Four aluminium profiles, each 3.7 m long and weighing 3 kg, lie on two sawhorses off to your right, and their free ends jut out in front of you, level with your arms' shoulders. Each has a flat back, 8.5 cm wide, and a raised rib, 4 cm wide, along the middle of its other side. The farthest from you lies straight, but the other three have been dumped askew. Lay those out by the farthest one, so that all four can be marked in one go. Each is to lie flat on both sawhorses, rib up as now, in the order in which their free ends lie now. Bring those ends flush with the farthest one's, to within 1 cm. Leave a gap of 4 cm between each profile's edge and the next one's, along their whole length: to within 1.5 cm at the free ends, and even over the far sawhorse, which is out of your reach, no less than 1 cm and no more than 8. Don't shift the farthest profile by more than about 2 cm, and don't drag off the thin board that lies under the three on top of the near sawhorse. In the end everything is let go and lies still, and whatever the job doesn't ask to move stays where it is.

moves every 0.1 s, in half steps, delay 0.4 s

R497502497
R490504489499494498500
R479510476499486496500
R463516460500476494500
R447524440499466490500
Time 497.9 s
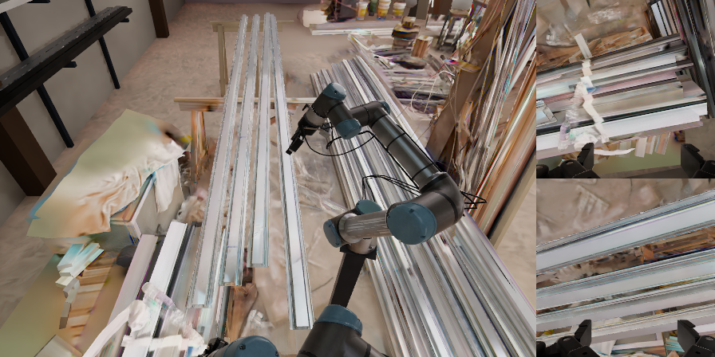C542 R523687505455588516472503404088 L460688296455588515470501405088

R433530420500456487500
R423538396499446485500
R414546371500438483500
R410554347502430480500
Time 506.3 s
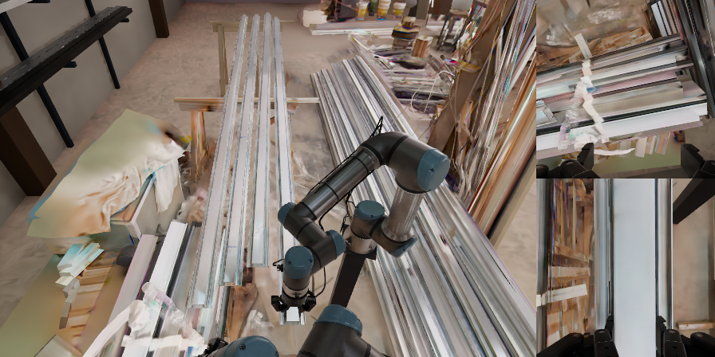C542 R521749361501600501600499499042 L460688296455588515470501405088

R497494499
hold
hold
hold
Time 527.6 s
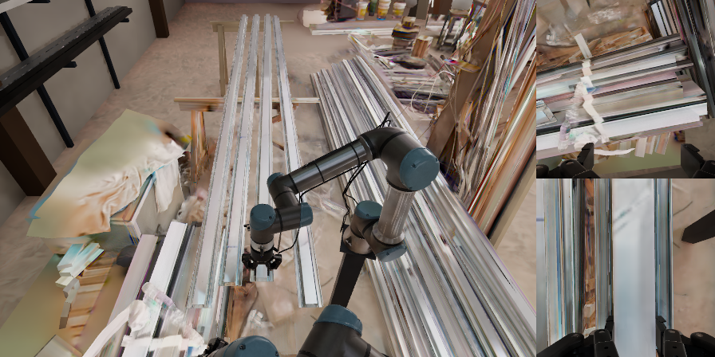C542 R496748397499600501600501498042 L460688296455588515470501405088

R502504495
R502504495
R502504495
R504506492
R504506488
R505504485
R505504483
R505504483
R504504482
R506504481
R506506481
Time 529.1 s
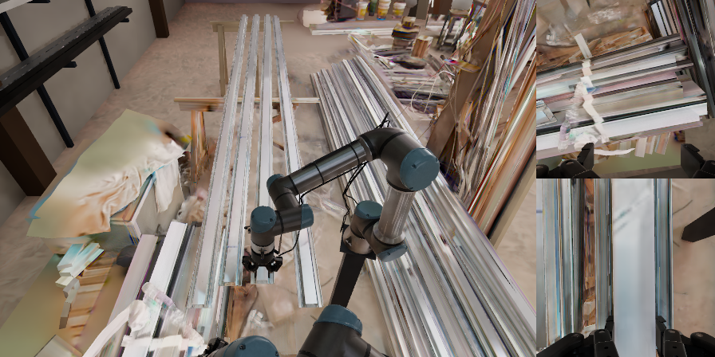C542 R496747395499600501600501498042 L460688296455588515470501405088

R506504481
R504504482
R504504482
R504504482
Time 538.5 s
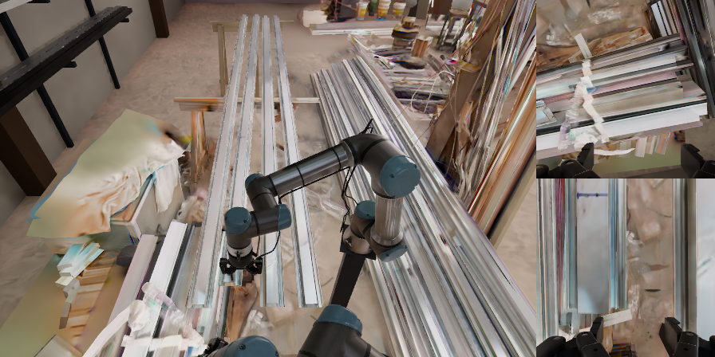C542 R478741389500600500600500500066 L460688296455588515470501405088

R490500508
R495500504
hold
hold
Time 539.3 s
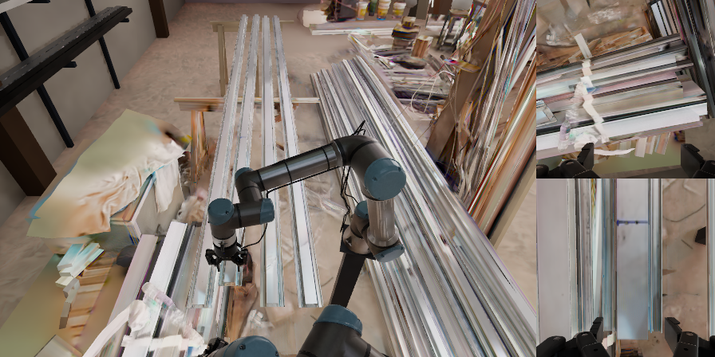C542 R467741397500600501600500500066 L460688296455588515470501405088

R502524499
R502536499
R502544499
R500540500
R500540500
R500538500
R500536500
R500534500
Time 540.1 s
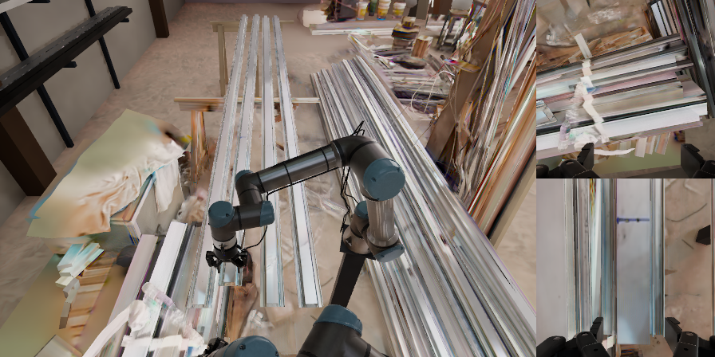C542 R467744397500600501600500500066 L460688296455588515470501405088

R502532499
R503530501
R503528501
R501524502
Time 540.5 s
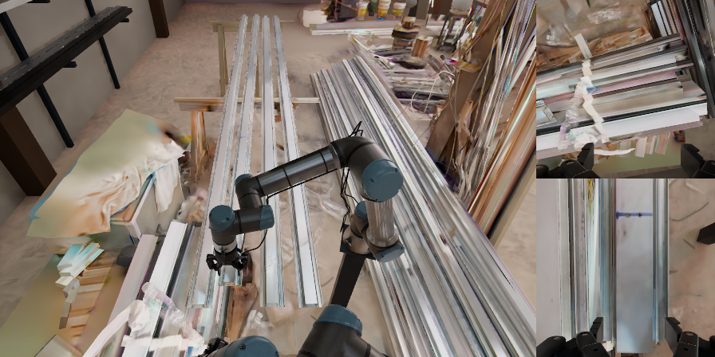C542 R467749397500600501600500500066 L460688296455588515470501405088

R500518500500502500460
R500512500500502500460
R500508500500502500460
R500506500
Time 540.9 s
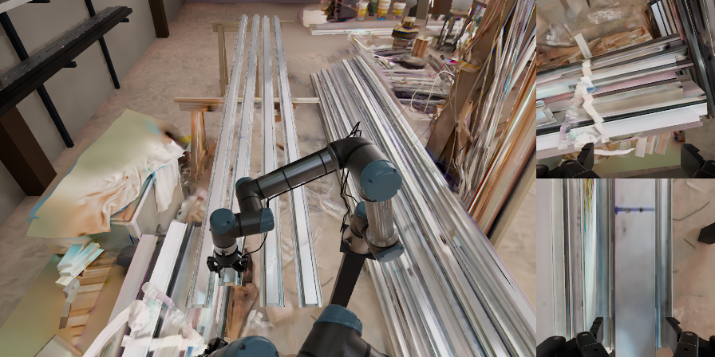C542 R467752397500600501600500500066 L460688296455588515470501405088

R500504500500500500460
R503504501500500500460
R503504501500500500460
R503502501500500500460
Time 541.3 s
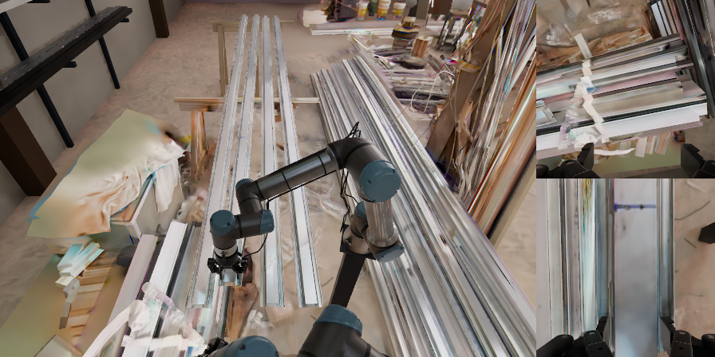C542 R467754397500600501600500499049 L460688296455588515470501405088

hold
hold
hold
hold
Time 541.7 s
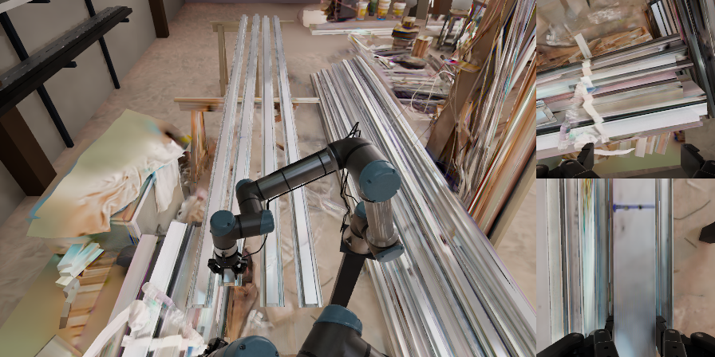C542 R467754397500600501600500499042 L460688296455588515470501405088

R503494501
R503488501
R503474501
R502462499
R500464500
R498468501
R497474499
R497482499
R497486499
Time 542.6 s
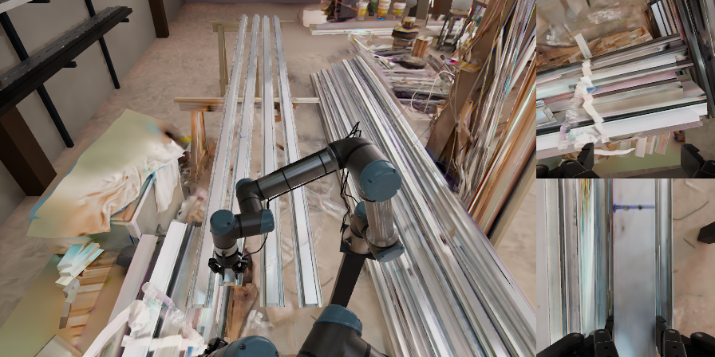C542 R467753397501600501600499499042 L460688296455588515470501405088

R497488499
R497490499
R498492501
R498496501
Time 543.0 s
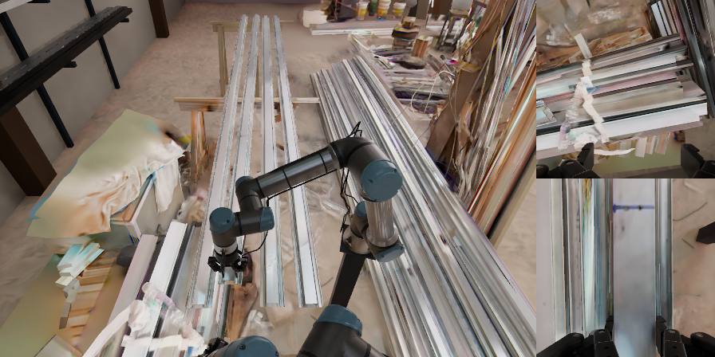C542 R467751397501600501600499499042 L460688296455588515470501405088

hold
hold
hold
hold
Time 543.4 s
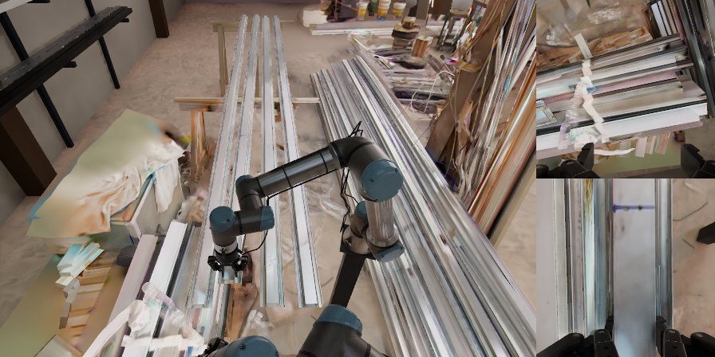C542 R467749397500600501600500499042 L460688296455588515470501405088

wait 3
R503502497
R504502492
R503502490
R504500488
R505500483
R505500483
R504500482
R504500482
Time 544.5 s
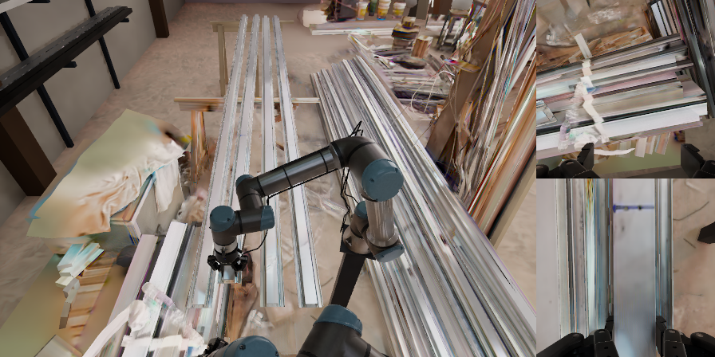C542 R467749397500600501600500499042 L460688296455588515470501405088

R505500483
R503500484
R503500484
R503500484
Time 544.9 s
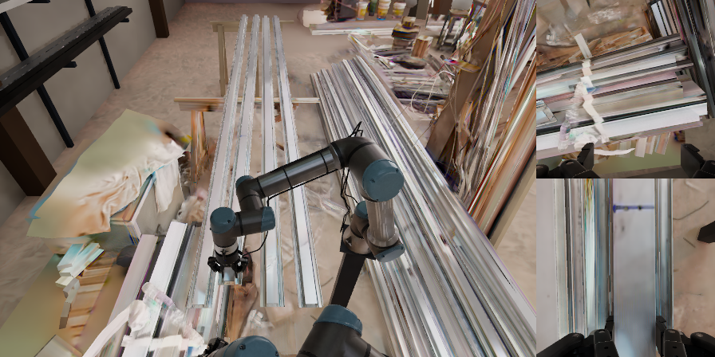C542 R467749395500600501600500499042 L460688296455588515470501405088

R504500482
R504500482
R504500482
R505500483
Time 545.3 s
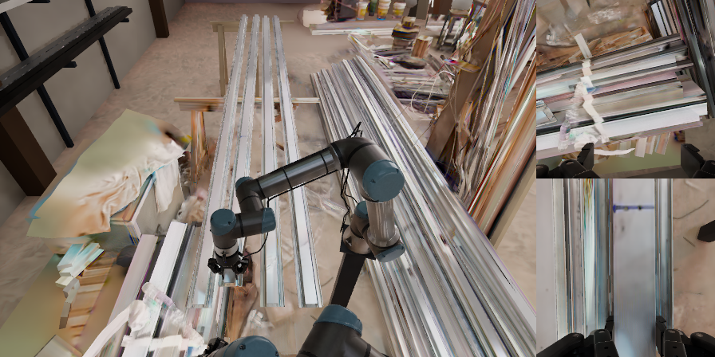C542 R468749393500600501600500499042 L460688296455588515470501405088

R503500484
R503500484
R503500484
R505500483
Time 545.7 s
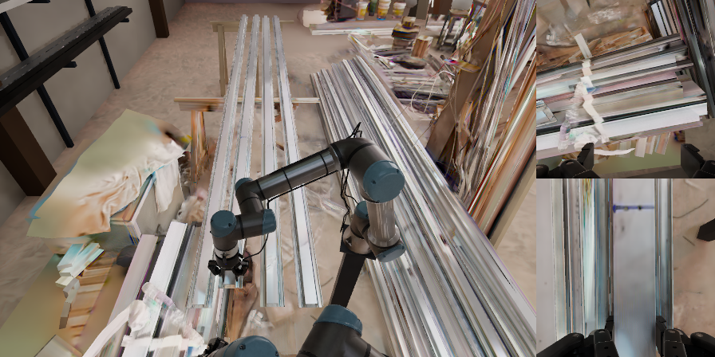C542 R468749392500600501600500499042 L460688296455588515470501405088

R505500483
R504500482
R504500482
R504500482
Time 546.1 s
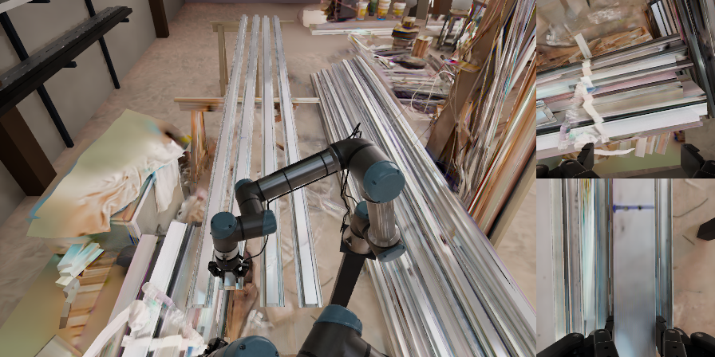C542 R468749390500600501600500499042 L460688296455588515470501405088

R505500483
R503500484
R503500484
R503500484
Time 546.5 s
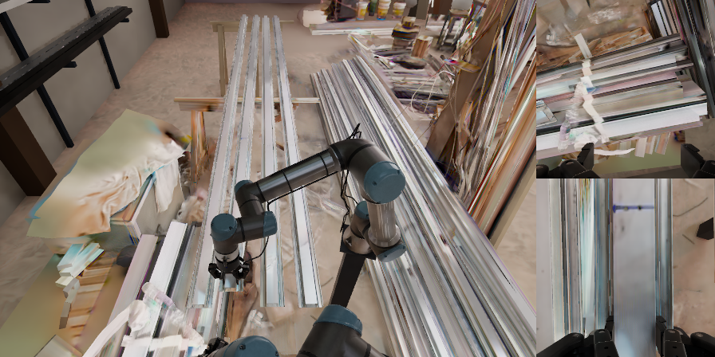C542 R469749389500600501600500499042 L460688296455588515470501405088

R504502482
R504502482
R504502482
R505500483
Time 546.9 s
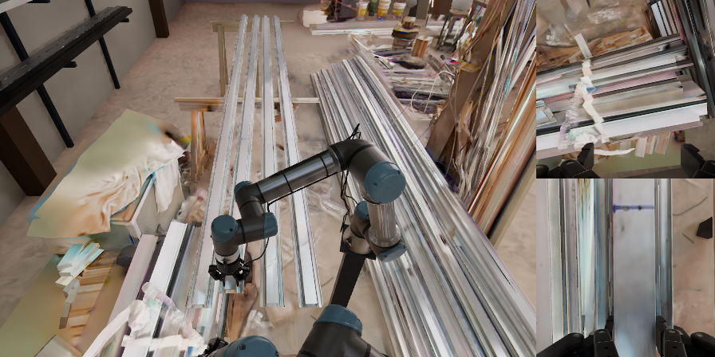C542 R469749387500600501600500499042 L460688296455588515470501405088

R503502484
R503502484
R503504484
R504504482
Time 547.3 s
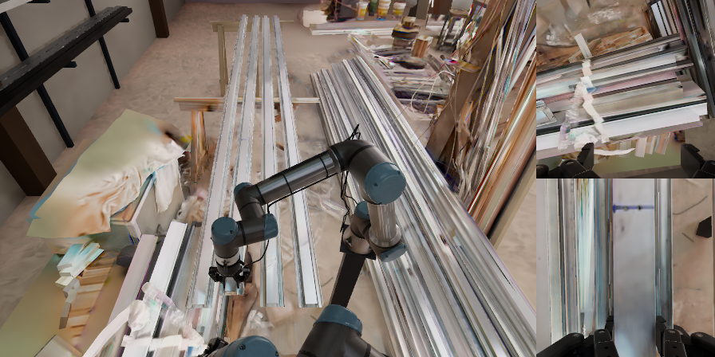C542 R469749385500600501600500499042 L460688296455588515470501405088

R504504482
R504504482
R502504482
R502504482
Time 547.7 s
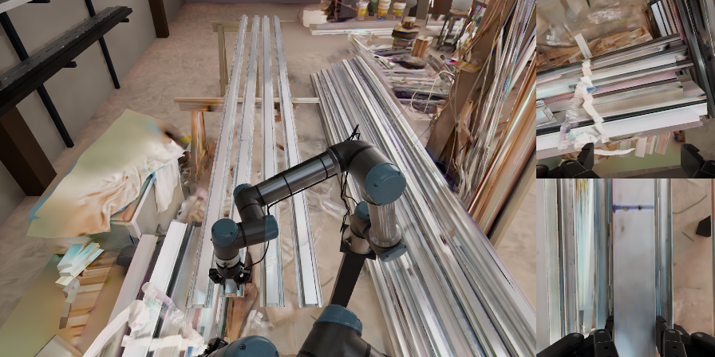C542 R470749384500600501600500499042 L460688296455588515470501405088

R503504484
R503504484
R503504484
R502504482
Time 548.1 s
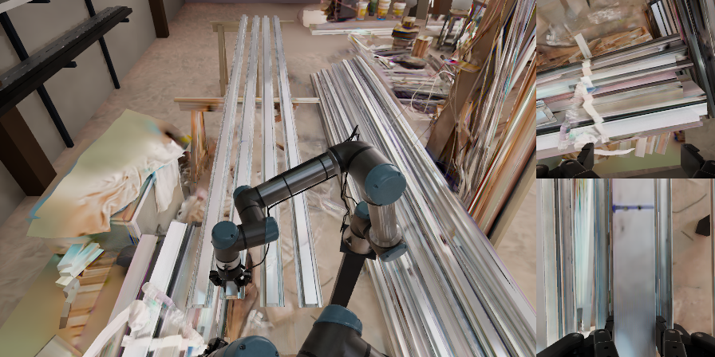C542 R470749382500600501600500499042 L460688296455588515470501405088

R502504482
R504504482
R504504482
R504504482
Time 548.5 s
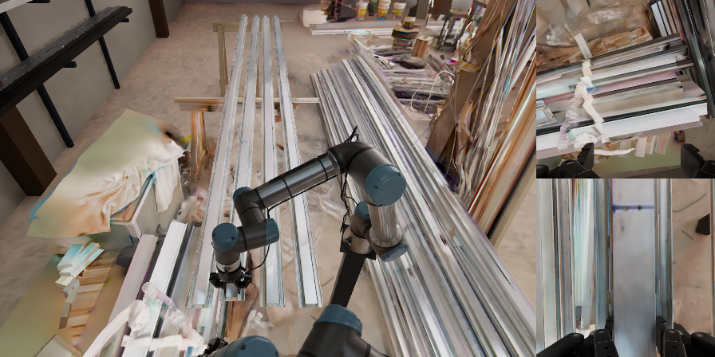C542 R471750381500600501600500499042 L460688296455588515470501405088

R502504482
R502504482
R502510487
R500516489
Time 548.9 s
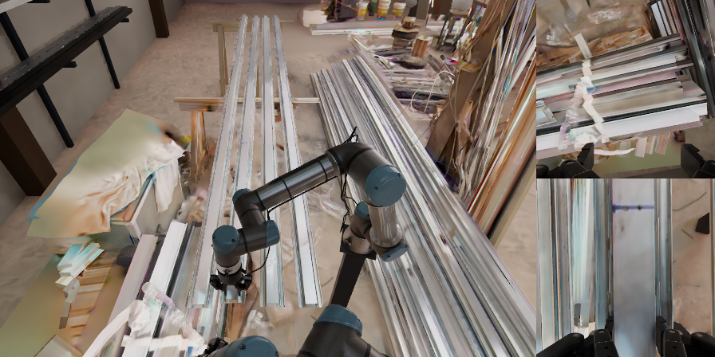C542 R471750379500600501600500499042 L460688296455588515470501405088

R501520491
R500522494
R502524495
R503520497
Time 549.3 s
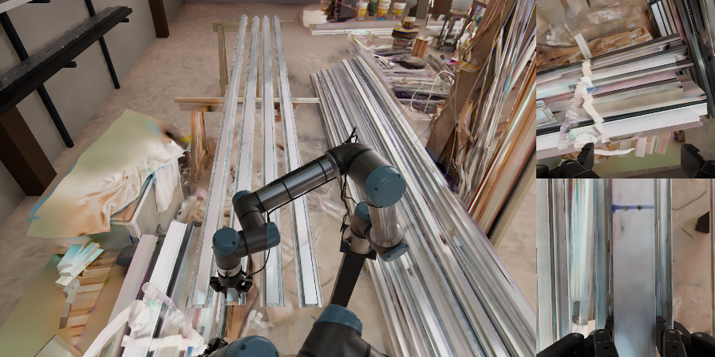C542 R471751377500600501600500499042 L460688296455588515470501405088

R503518497
R506520498
R506518498
R509516497
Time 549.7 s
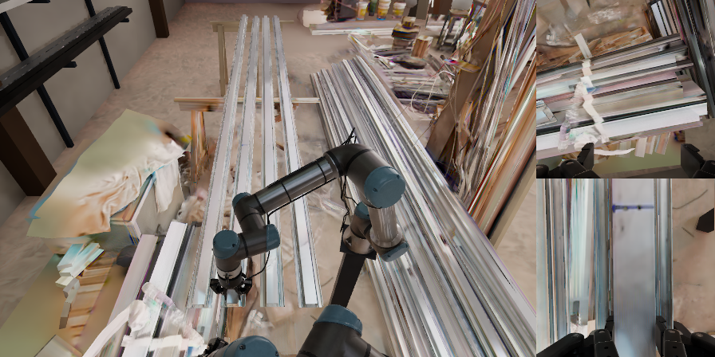C542 R471753377500600501600500499042 L460688296455588515470501405088

R512512498
R514510497499498498490
R516508497
R516506498
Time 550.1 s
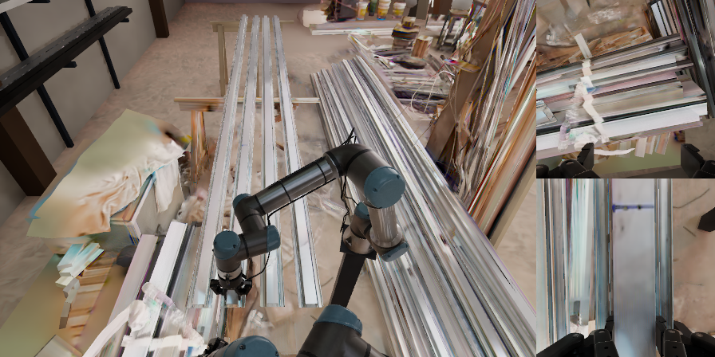C542 R471754377499600501600501499042 L460688296455588515470501405088

R516506497
R514506497
R512498498
R509488497
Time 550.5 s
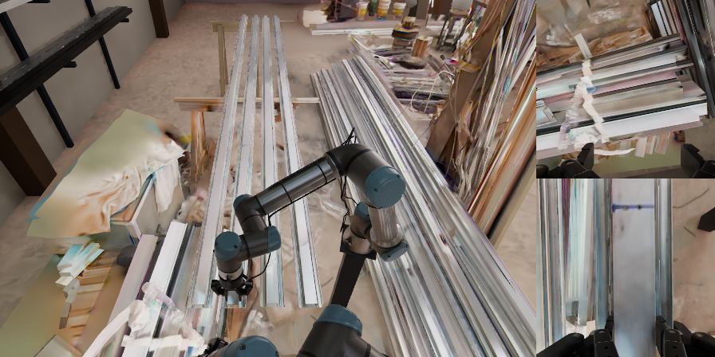C542 R472755377499600500600501499042 L460688296455588515470501405088

R508490497
R506492498
R506496498
R506498498
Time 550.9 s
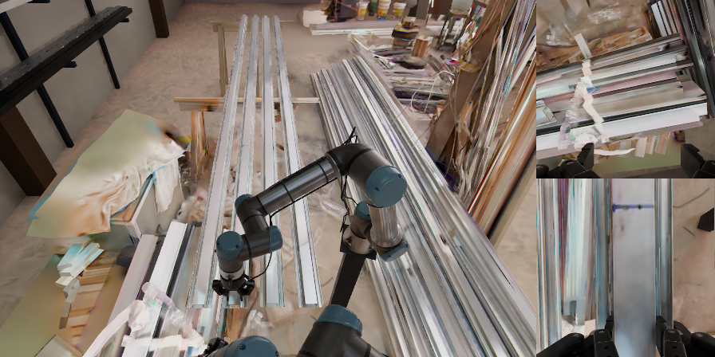C542 R473755377499600500600501500042 L460688296455588515470501405088

R506500498
R504502499
R504502499
R504502499
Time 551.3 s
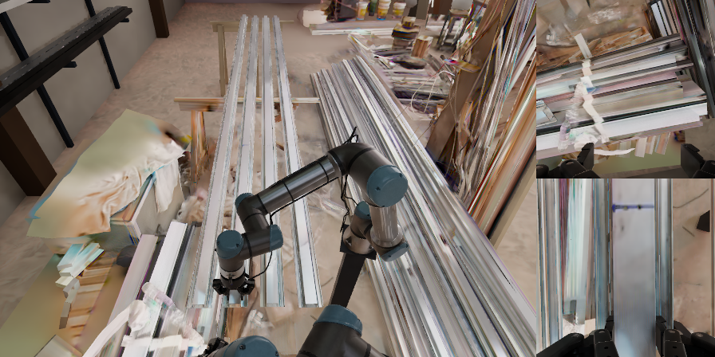C542 R473753377499600500600501500042 L460688296455588515470501405088

R504500499501498497514
R504496499501498497511
R504494499501498497511
R503490497501500497511
R501478497500500500511
R504468499
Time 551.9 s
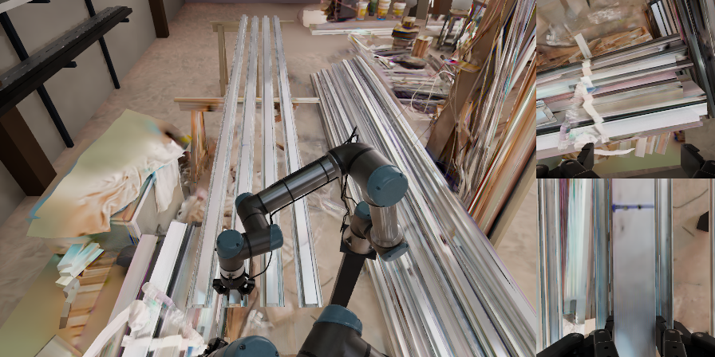C542 R473753377499600500600501500042 L460688296455588515470501405088

R504434499500500500535
R504400499500500500535
R504374499502500499535
R504356499501500497535
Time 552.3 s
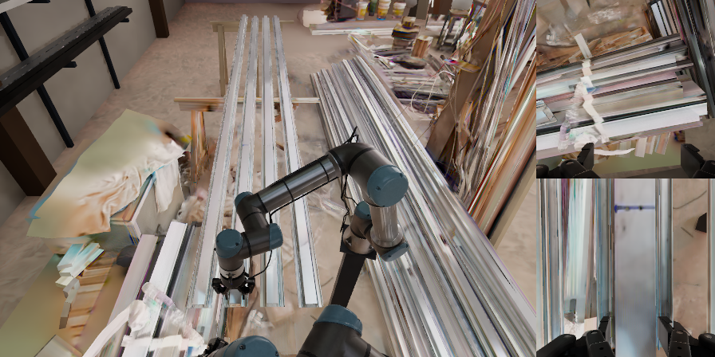C542 R473752377500600500600500500053 L460688296455588515470501405088

R504348501501500497525
R503344501501500497510
R503380501
R503418501
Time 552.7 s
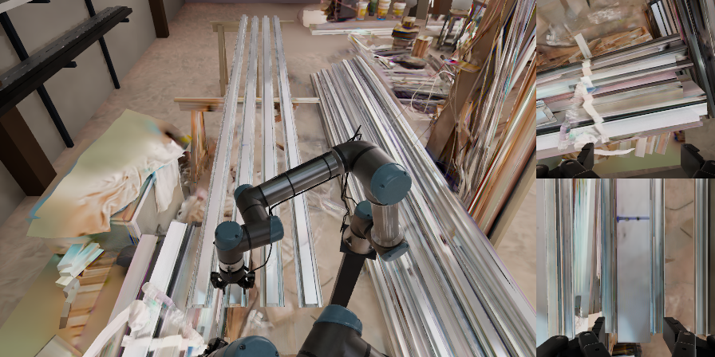C542 R473741376499600500600501500070 L460688296455588515470501405088

R504454501
R503478501
R503490501
hold
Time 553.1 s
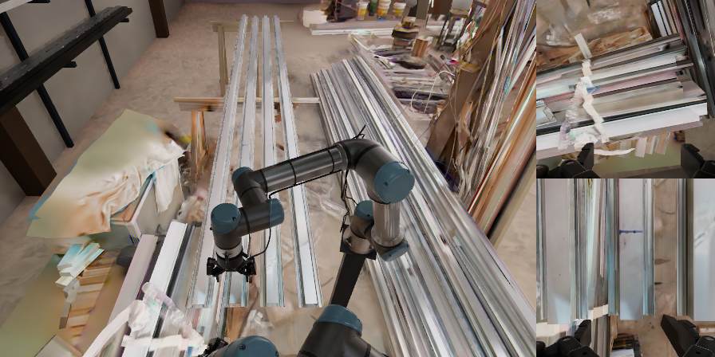C542 R473724376500600500600500500088 L460688296455588515470501405088

hold
R502504499
R500506500
R500506500
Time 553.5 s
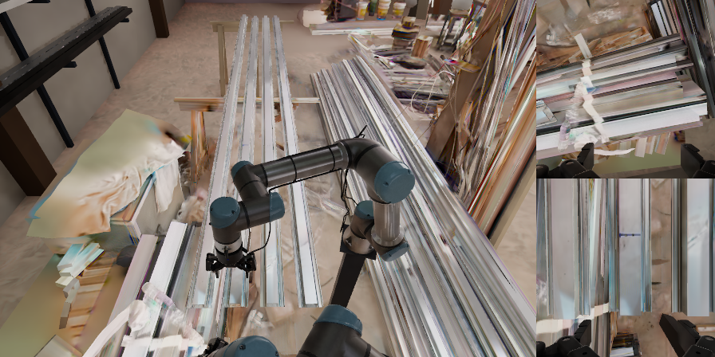C542 R473719376500600501600500500088 L460688296455588515470501405088

R500506500
R500504500
hold
hold
hold
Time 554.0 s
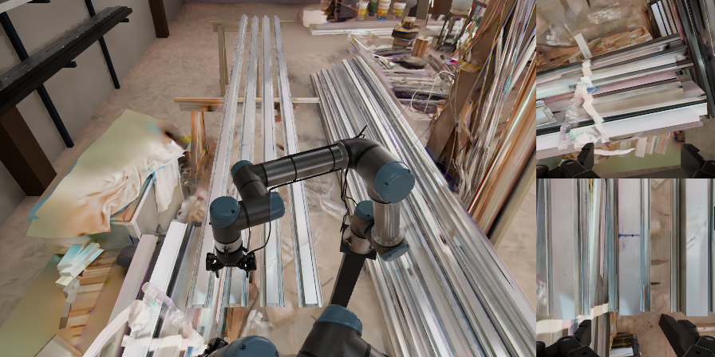C542 R474719377500600501600500500088 L460688296455588515470501405088

hold
hold
hold
hold
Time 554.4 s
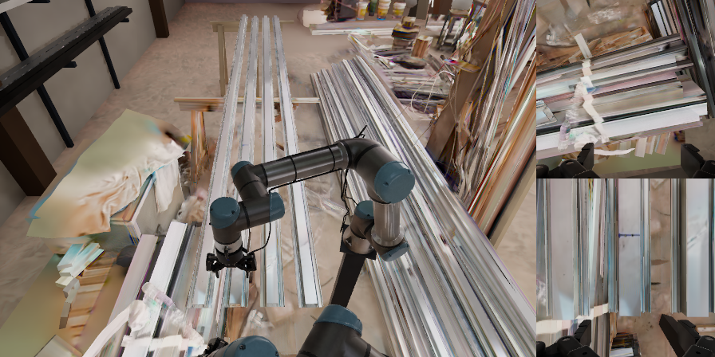C542 R474720377500600501600500500088 L460688296455588515470501405088

hold
hold
hold
hold
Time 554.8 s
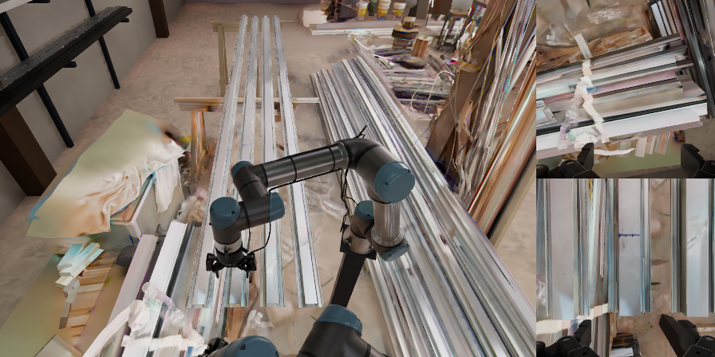C542 R474720377500600501600500500088 L460688296455588515470501405088

hold
hold
hold
hold
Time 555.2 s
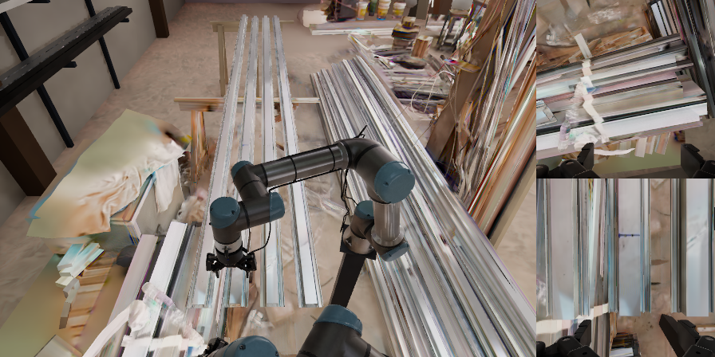C542 R474719377500600501600500500088 L460688296455588515470501405088

done
